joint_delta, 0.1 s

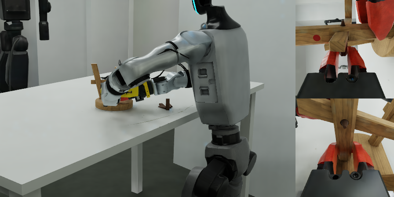R joints -39 -17 56 1 29 16 -17, 323 85 50, 72 66 -24, 70 -68 22, 20. L joints -39 73 -63 4 31 -18 36, 325 114 97, 68 -73 3, 5 1 -100, 11. Camera -548 1095 352, 57 -79 -23, -81 -59 1

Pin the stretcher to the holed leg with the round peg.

R500500500500500500499480 L500496500502504498501513
